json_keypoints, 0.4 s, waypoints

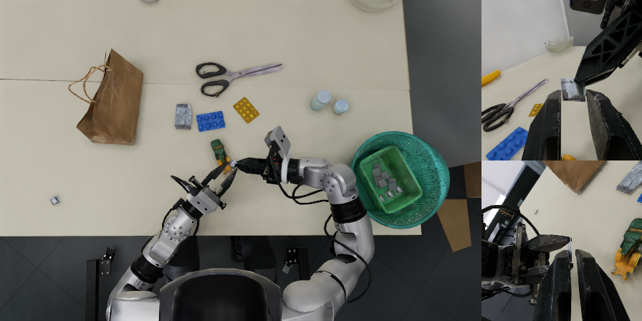R 276 -41 131, 14 93 -34, 63 -35 -69, 3. L 267 -17 122, 75 -66 7, -63 -74 -22, 18. Camera 163 4 855, 17 -6 -98, 0 -100 6
{"right": {"points": [258.7, -152.8, 172.0, 268.7, -37.2, 139.1, 283.3, -45.4, 122.9]}, "left": {"points": [177.1, 61.9, 113.6, 255.0, -31.2, 117.7, 278.8, -3.3, 126.0]}}

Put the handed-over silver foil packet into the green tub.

{"right": {"points": [258.2, -152.5, 172.4, 268.9, -37.3, 139.2, 281.5, -44.2, 125.3]}, "left": {"points": [176.0, 65.0, 115.1, 250.1, -32.3, 118.1, 280.5, 2.8, 128.6]}}
